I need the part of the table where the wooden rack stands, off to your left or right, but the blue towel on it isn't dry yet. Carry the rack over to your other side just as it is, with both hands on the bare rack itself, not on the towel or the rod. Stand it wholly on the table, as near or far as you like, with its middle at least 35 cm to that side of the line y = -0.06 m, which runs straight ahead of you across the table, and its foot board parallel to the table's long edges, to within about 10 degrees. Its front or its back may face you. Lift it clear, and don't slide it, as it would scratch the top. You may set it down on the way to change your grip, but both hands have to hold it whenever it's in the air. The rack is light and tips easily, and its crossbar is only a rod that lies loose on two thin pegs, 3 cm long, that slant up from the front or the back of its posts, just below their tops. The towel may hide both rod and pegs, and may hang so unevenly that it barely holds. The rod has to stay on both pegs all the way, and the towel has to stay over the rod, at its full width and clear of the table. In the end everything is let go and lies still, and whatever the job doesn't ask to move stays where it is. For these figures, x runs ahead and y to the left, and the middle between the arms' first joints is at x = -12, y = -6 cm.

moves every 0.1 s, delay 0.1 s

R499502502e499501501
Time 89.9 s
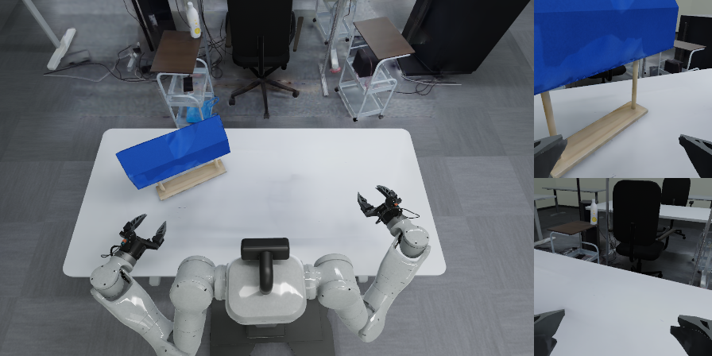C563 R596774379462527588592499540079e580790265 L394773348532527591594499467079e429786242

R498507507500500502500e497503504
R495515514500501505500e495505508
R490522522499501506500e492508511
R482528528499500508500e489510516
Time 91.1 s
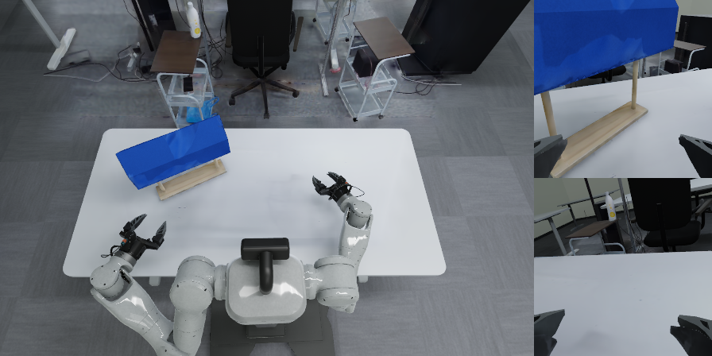C563 R553809416451526583586527543079e564799287 L394773348532527591594499467079e429786242

R390516533499489500500e476501537
R388510526500489497500e476498535
R388507517501488495500e476496535
R393501510503487493500e477493533
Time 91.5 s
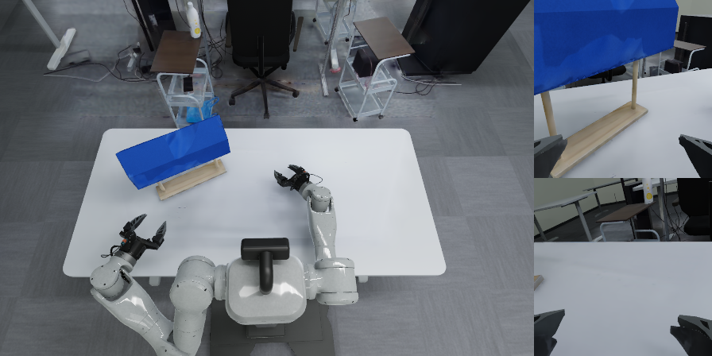C563 R503817428439529574579525556079e553799303 L394773348532527591594499467079e429786242

R402499504504488492500e478492531
R411496500505489491500e480491528
R421496495506490491500e482490525
R433494494507491491500e484490521
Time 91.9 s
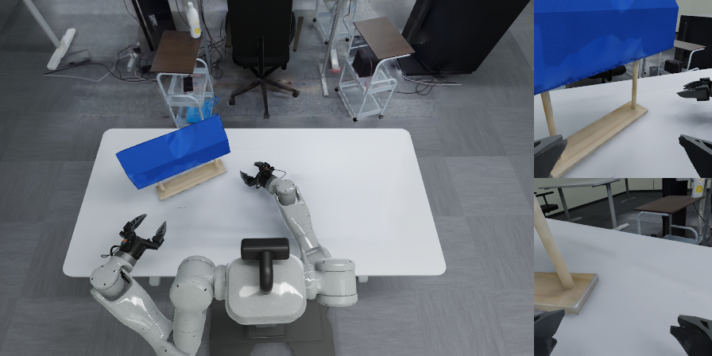C563 R467817428432532566572512568079e545796314 L394773348532527591594499467079e429786242

R446496493506493491500e486491518
R458495494506494493500e489492514
R470496495505496495500e492494510
R483498498503498497500e495497506
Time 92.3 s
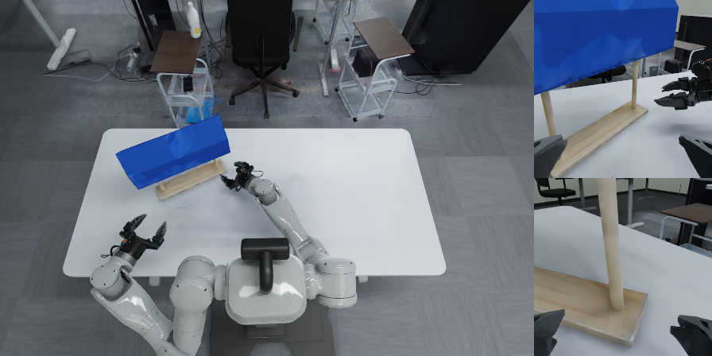C563 R450816425431534563567499574079e540793319 L394773348532527591594499467079e429786242

R493498499e498498502
hold
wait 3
L497503505e497500502
L488512520502498499500e490501507
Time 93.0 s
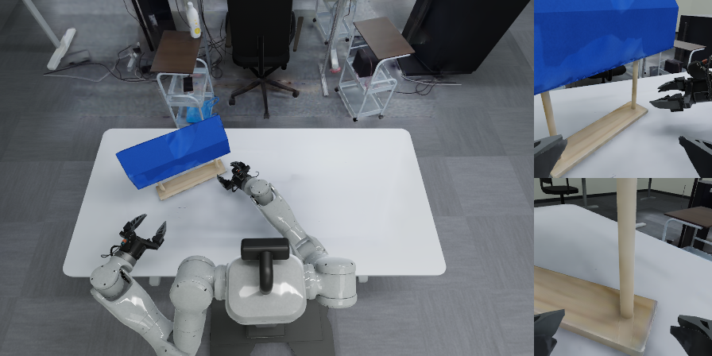C563 R448816425430534563566497575079e539792320 L394773349532527591594499467079e427786243

L478525540503496498500e481502514
L476540555501495497500e473502520
L476553563499494497500e469500524
L479563562496493498500e468498526
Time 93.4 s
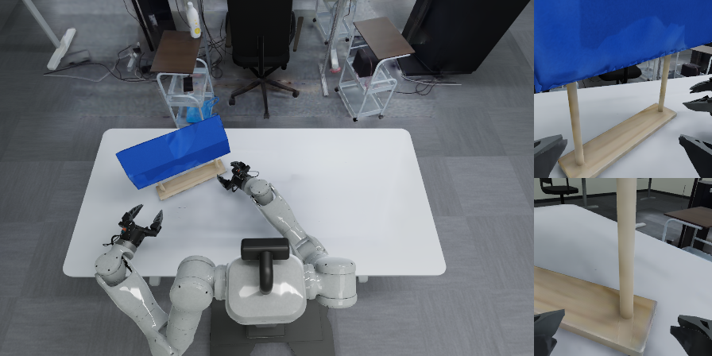C563 R448816425430534563566497575079e539792320 L382788369524524594597499475079e419786249

L482568554494492501500e470496525
L485565542493493503500e474495523
L488554527493495503500e480495518
L492533515496497503500e488496511
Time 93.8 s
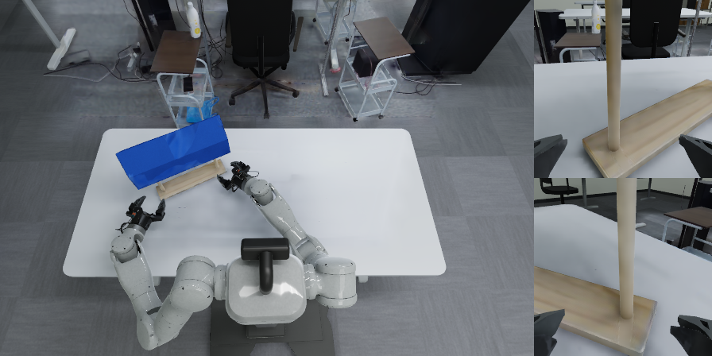C563 R448816425430534563566497575079e539792320 L374813387513533594599500486079e409784257

L498514506e495499505
L500503502
hold
hold
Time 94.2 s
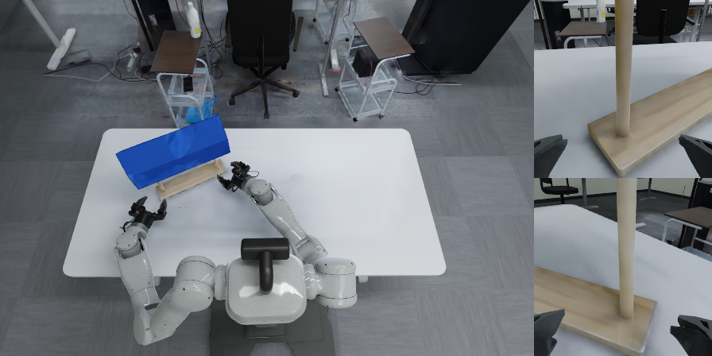C563 R448815425430534563566497575079e539792321 L374816388511534593599501487079e406784260

hold
R497502505500500500470 L501501506500500500470
R493503509500500500470 L502502511500500500470
R492504510500500500483 L503502512500500500483
R492504511 L502503512
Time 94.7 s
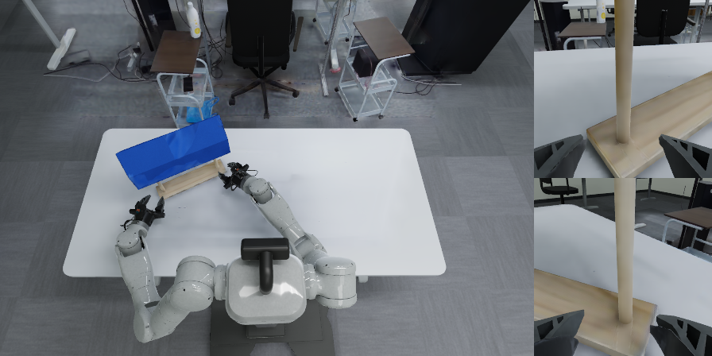C563 R446816427430534563566497575050e537790323 L374817392511534593599502487049e406784262

R492504511 L503504513
R492503510 L503504512
R492503509501500499500 L502503511
R493503509 L501503511
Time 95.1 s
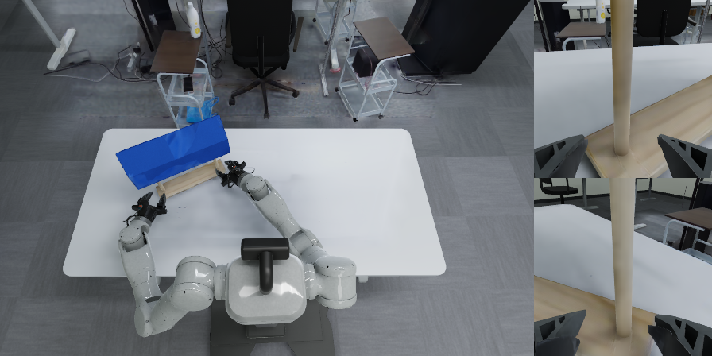C563 R442818431430534563566496575050e533787326 L375818396511534593599501487049e405785266

R494503508 L501502510
R494502507 L502502508
R495502506 L501502508
R495502506 L501503507
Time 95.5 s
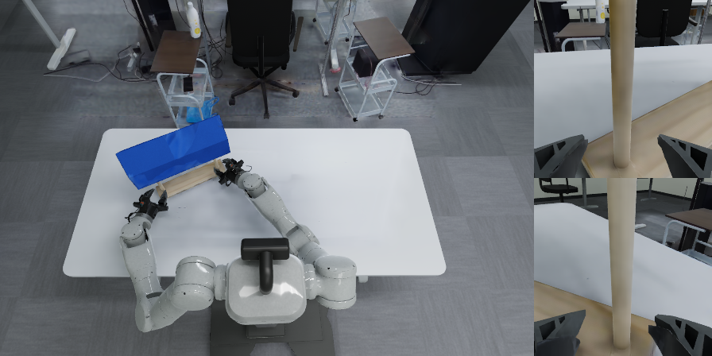C563 R439819434430534563566496575050e530784329 L375819400511534593599501487049e405786269

R496502506 L501502507
R496502505 L501502506
R497501505 L501501505
R497501504e499493508 L501502505
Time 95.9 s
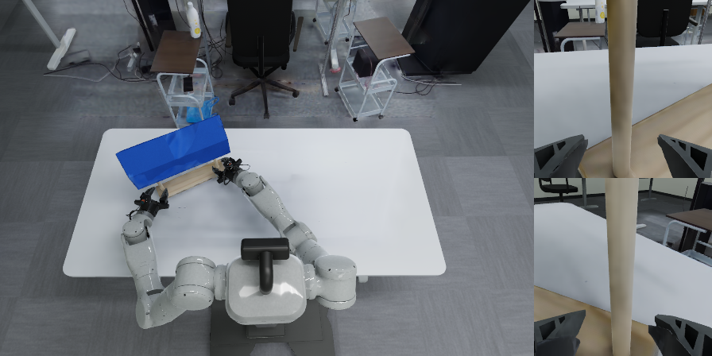C563 R438820435430534563566495575050e528782332 L376819402511534593599501487049e404786271

R498501503e501494507 L500502504
R498502503 L500501503
R499503503 L500501504
R497502503 L501501504
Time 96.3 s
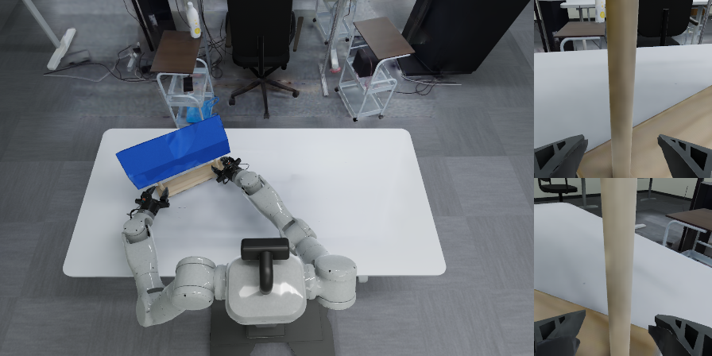C563 R437820437430534563566495575050e527779334 L376820404511534593599501487049e404787273

R497501503 L500501504
R497501503500499500500 L500501504
R498501503 L500501504
R498501503 L501501504
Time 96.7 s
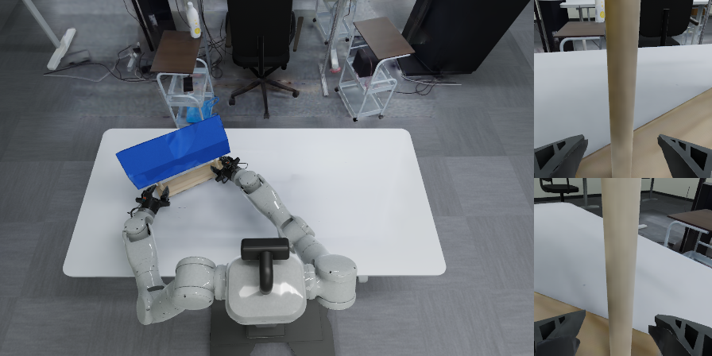C563 R435820438430534563565495576050e525778335 L376820405511534593599501487049e404787274

R497501503 L501501504
R497501503 L500501504
R498501503 L500501504
R498500502 L500501502
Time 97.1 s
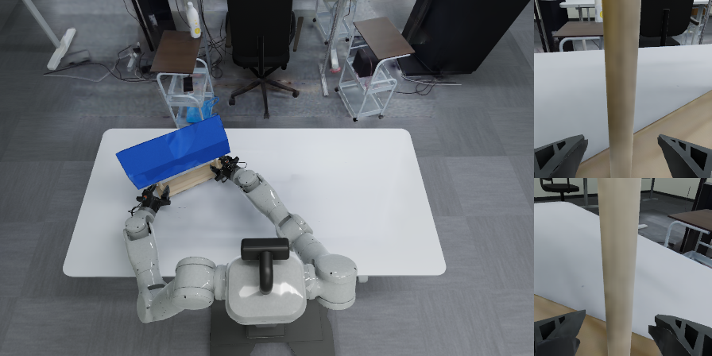C563 R434821439430534562565495576050e523775336 L376821407511534593599501487049e404787275

R499500501
hold
hold
hold
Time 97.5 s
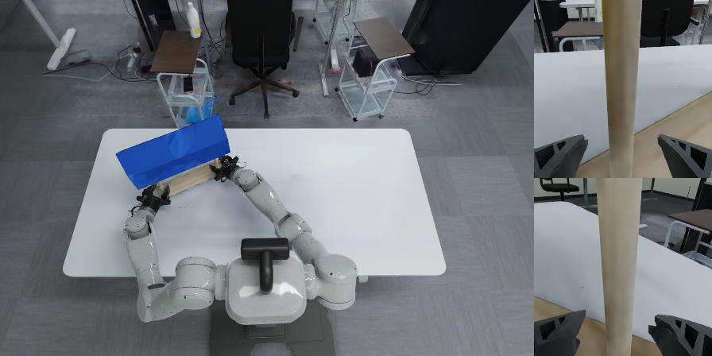C563 R434821439430534562565495576050e523774337 L376821407511534593599501487049e404787276

hold
R500500500500501500460 L500500500500500500460
R500500500500500500460 L500500500500500500460
R500501499500500500465 L500500500500500500466
R501501500500500500484 L500500500500500499485
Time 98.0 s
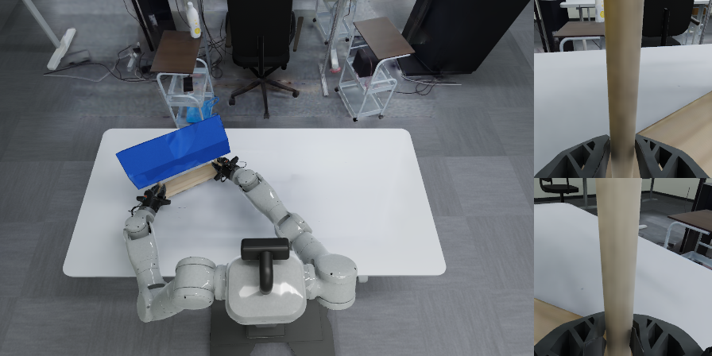C563 R434820439430534563565495576015e523774337 L376821407511534593599501488015e404787276

R500501499500500500486 L501500500500500499486
R500501499500500500486 L500500500500500500486
R500501499500500500486
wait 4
R500496500 L500495500
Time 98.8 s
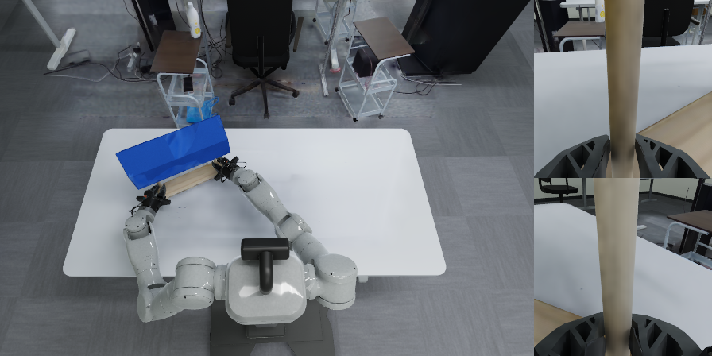C563 R434820439430534563565495575015e523775336 L376821407511534593599501488015e404787276

R500492500 L500491500
R499487500 L500487500
R499483501 L500483501
R499482501 L499482501
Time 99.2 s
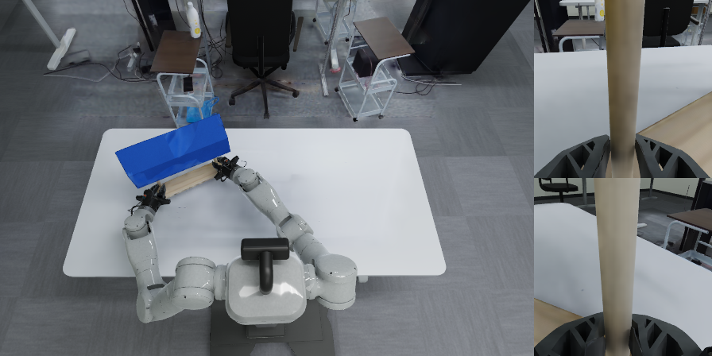C563 R434818439430535563565495576015e524776336 L377818407512535593599501487015e404787275

R499482501 L499482501
R499483501 L499482501
R499483501 L499482501
R499488501 L500488500
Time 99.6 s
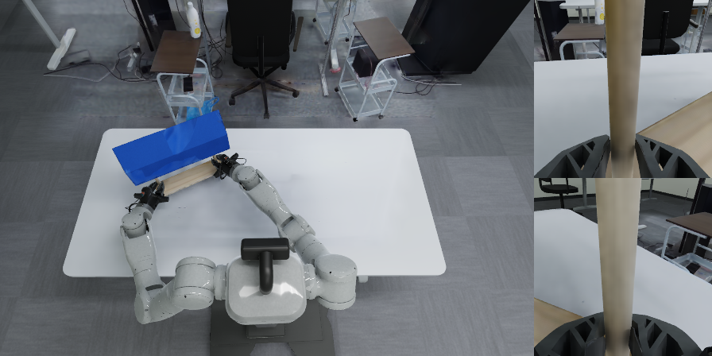C563 R434812439430535563565495576015e526777336 L376812407512535593599501487015e403786274

R499493501e504498504 L500494500
R500497501e504498504 L500497501
R499495502 L500497501
R499494502 L500497501
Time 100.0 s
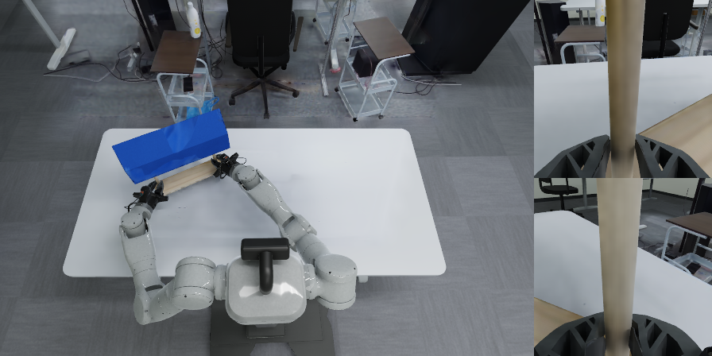C563 R434812438430535562565496576015e527777336 L376811407511535593599501487015e403786274

R499495502 L500497501
R499496502 L500497501
R499496501 L500498500
R500498501
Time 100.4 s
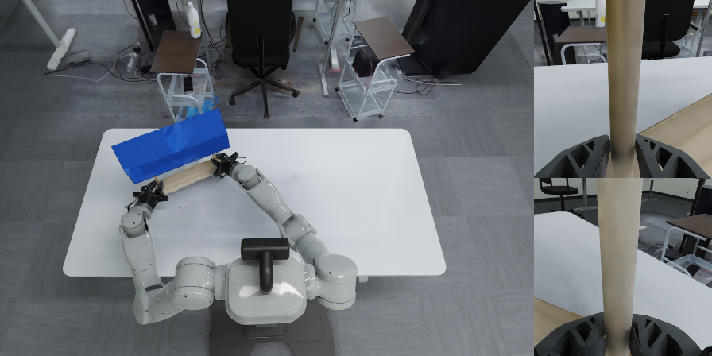C563 R434811439430534563565495576015e527777336 L376811407511534593599501488015e402786274

hold
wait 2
R503500500 L503500500
R506500500 L506500500
R511501499500501500490 L510501500
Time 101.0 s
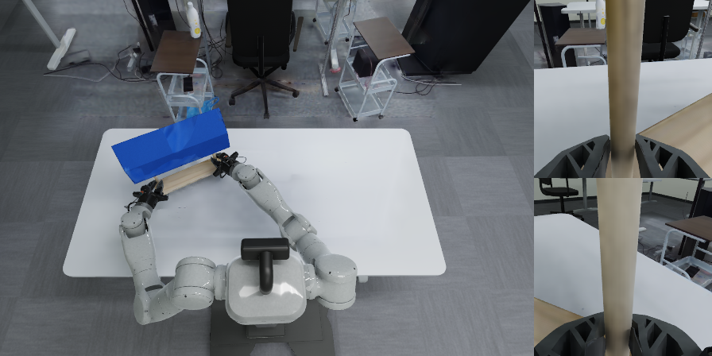C563 R435810439430534563565495576015e528778336 L377809407511534594599502488015e403786274

R514502498 L513503500499501500490
R514503497 L513503500
R514503498499501500490 L513502500500501500490
R514503498 L513502500
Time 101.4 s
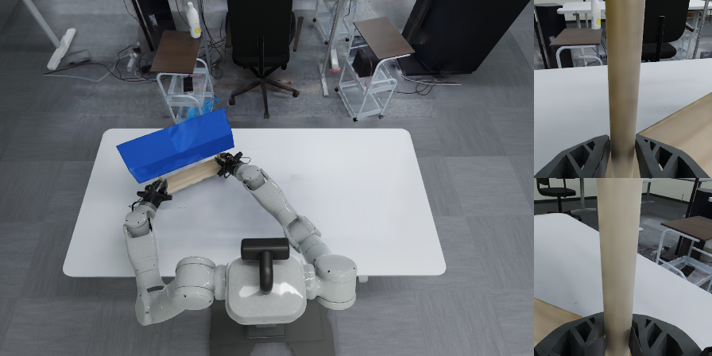C563 R440810439431534564566494575015e533780335 L382810408512534593599501486015e404787273

R515502498499502500490 L514502501499501500490
R516502497 L514502501
R515502497 L514502500500501500490
R509502498 L508502500
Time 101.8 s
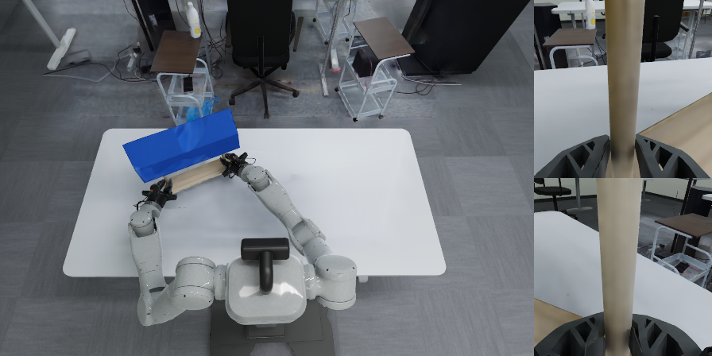C563 R447810439432534565568495574015e537783333 L388810408514534593599501485015e405787273

R509502498 L508502500
R513502498499501500490 L511501500499501500490
R515502497 L514502500
R515502497500501500490 L514502501500501500490
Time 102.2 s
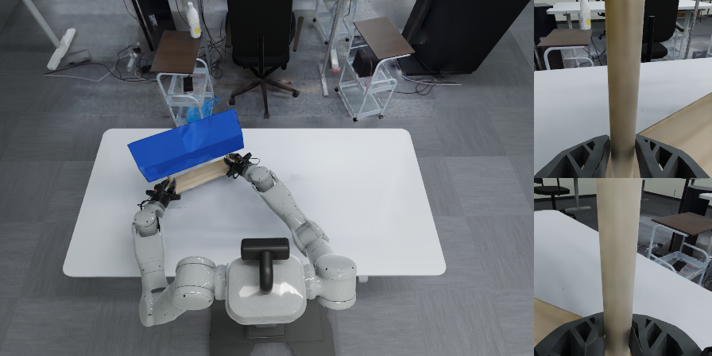C563 R450810438432534565568495573015e540784332 L391810409515534593599501484015e406788272

R515502497 L514502501
R515503497499502500490 L513502500500501500490
R515503497 L513501500
R509502498 L508502500
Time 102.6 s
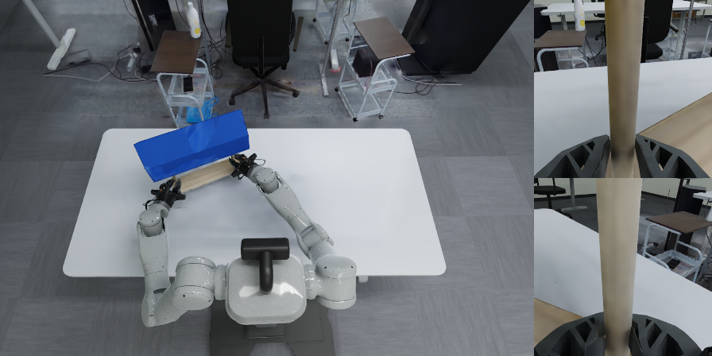C563 R457810438434534567570495572015e545786330 L397810409516534593598501482015e408789272

R509502498 L509502500499501500490
R512502498 L511502500
R515502498500501500490 L514502501
R516502497 L514502501500501500490
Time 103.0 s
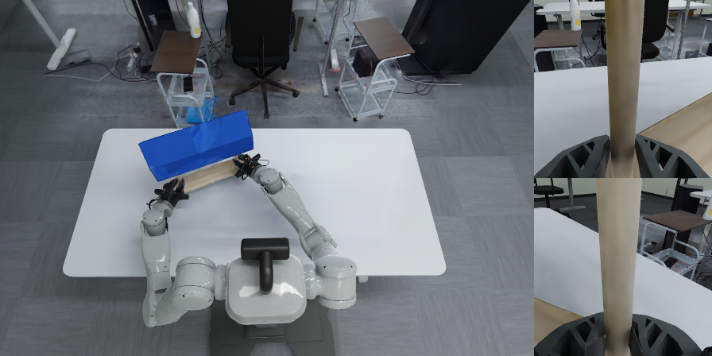C563 R462810438434534567570495571015e548787329 L402810410517534592598501481015e409790272

R515502497499502500490 L514501501
R515502498 L514501501500501500490
R515502498 L514501501
R510502498 L509501500
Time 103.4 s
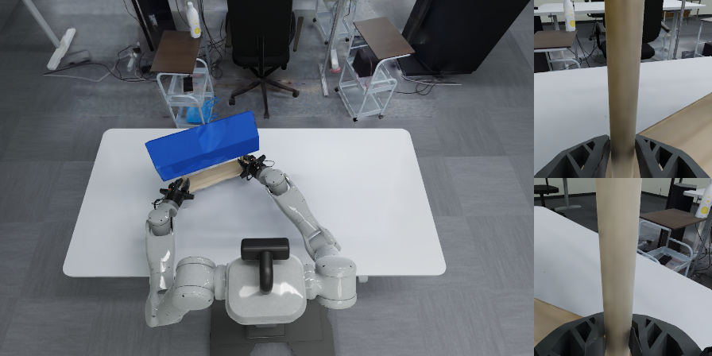C563 R468810437435534568571495570015e552789327 L407810410519534592598501480015e410791272

R510502498 L508501500499501500490
R512502498500501500490 L511501501
R515502498 L514501501500501500490
R516502498499502500490 L514500501
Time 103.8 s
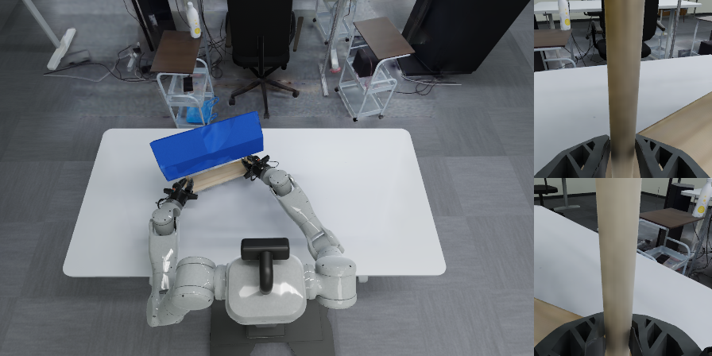C563 R472810437436534569572495569015e555789325 L412810410520534592598501479015e411791272

R516501498 L514500502500501500490
R516501498 L514500502
R516501498500501500490 L514500501500501500490
R509502498 L508501501
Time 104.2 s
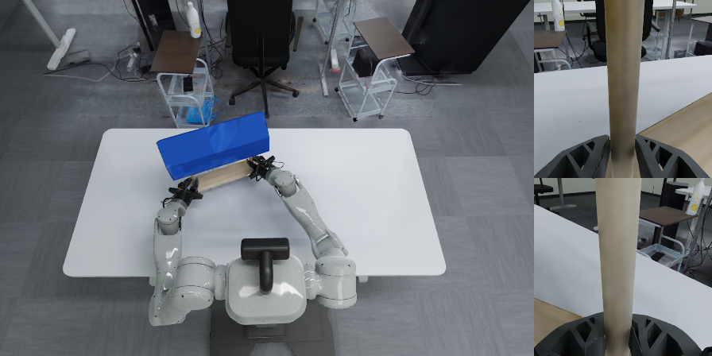C563 R478810436437534570573495568015e558790323 L417810411521534592597501477015e413792272

R509502498 L508501501
R513501498500501500490 L512500501500501500490
R516501498 L514500501
R516502498499501500490 L514501502499501500490
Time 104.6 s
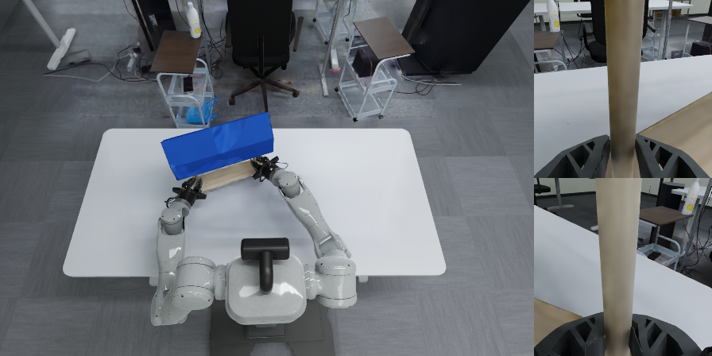C563 R482810436438534570574495568015e561790322 L421810411522534591597501476015e414793272

R516501498499502500490 L515500502
R515501498 L514500502500501500490
R515502498 L514500501
R516501498500501500490 L514500501500501500490
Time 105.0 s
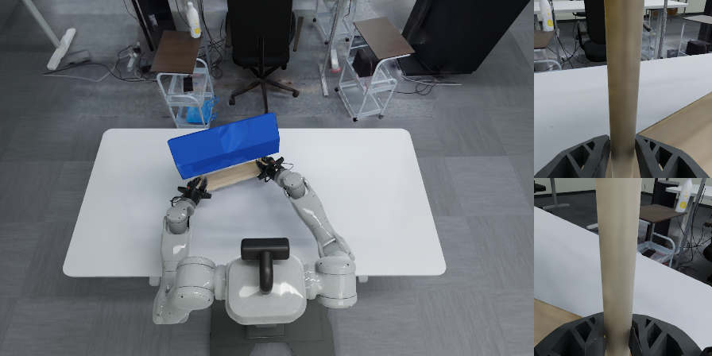C563 R488810436439535571575495566015e565791320 L427810412523535591597501475015e415794273

R516501497 L514500502
R515501497 L514500502500501500490
R515501498500501500490 L514500502
R515501498 L514500502500501500490
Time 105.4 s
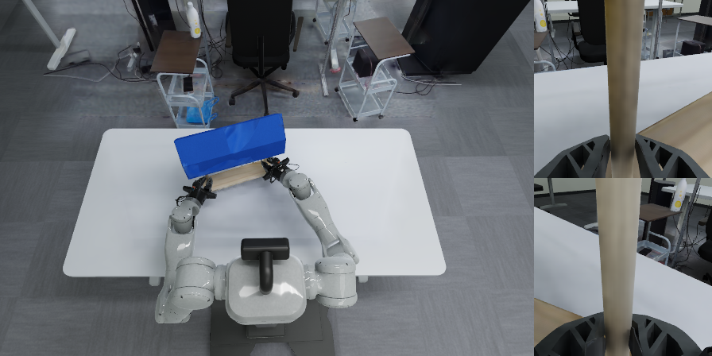C563 R495810435440534572576495565015e568791318 L433810412525534591596501473015e417794274

R516501498499502500490 L514500501
R515501498 L514500501500501500490
R515501498 L514500502
R516501498500501500490 L514500502500502500490
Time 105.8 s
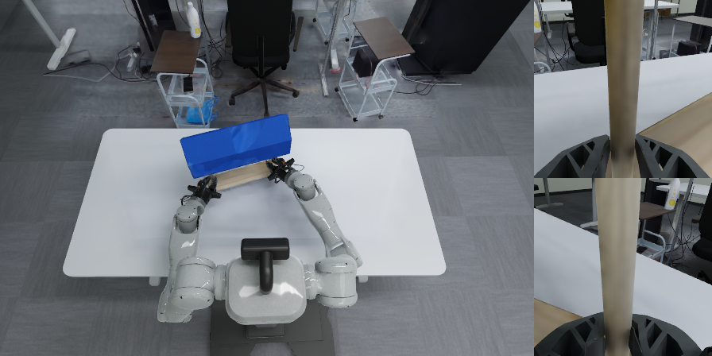C563 R500810435441535573577495564015e571790316 L438811413526534590596501472015e419795274

R516501497 L514500502
R515501497500501500490 L514500501
R516501498 L515500501
R515501498500502500490 L514500502500501500490
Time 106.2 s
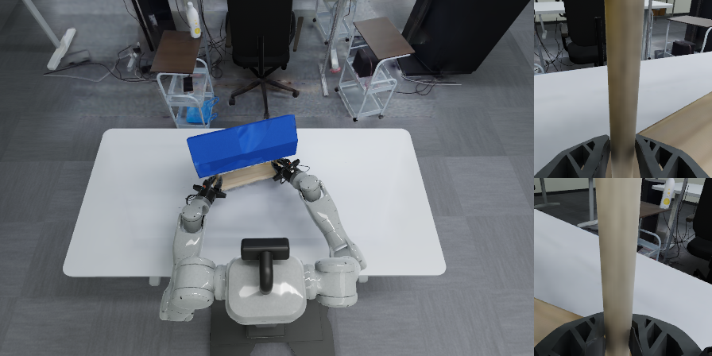C563 R507810434442534574577495563015e574790314 L444811413527534590596501470015e420796276

R515501498 L514499502
R515502498 L514500502
R516502498 L515500501500501500490
R516501497499501500490 L514499502
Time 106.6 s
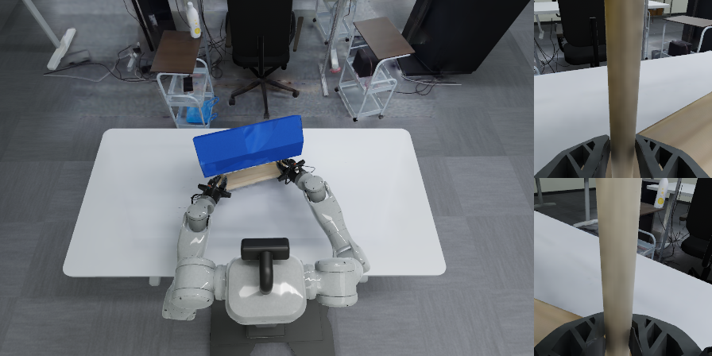C563 R512810434443534575578494562015e577790312 L450811414529534589595501469015e422797277

R516501497 L514500502500502500490
R515501497500502500490 L514500502
R515501498 L514500502
R515502498 L514501501
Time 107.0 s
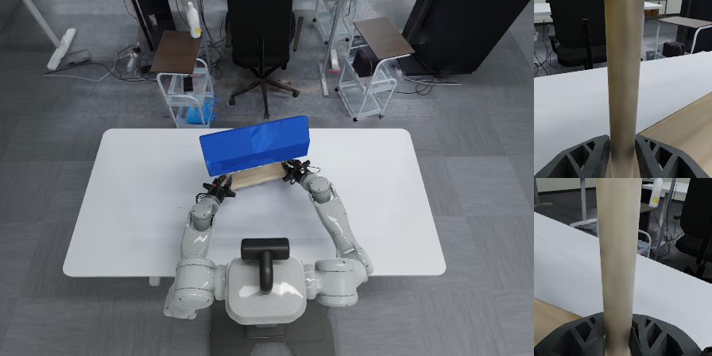C563 R518810434445534576580495560015e580789310 L455810414530534589595501467015e424798278

R516501498 L515500501500501500490
R516502497499501500490 L514500502
R516502497 L514500502500501500490
R516502498500502500490 L514500502
